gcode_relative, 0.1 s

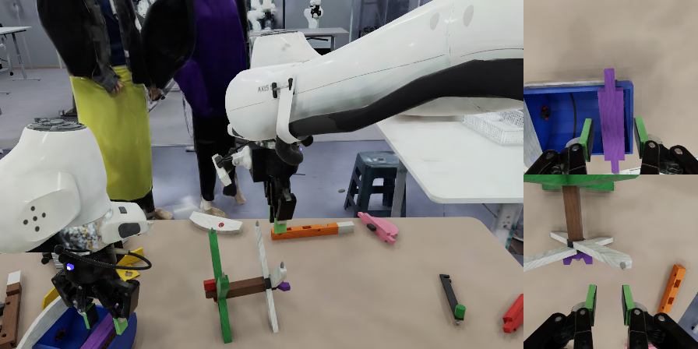R 542 -33 159, 1 2 -100, 96 26 1, 32. L 371 250 73, 1 0 -100, -23 -97 0, 48. Camera -90 -28 567, 90 3 -44, 3 -100 -2

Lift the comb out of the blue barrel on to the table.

T1 G91 G1 X0.0 Y0.0 Z0.0 A0.0 B0.0 C0.0 S32.1
T2 G91 G1 X0.3 Y0.0 Z-0.6 A0.0 B0.0 C0.0 S47.6
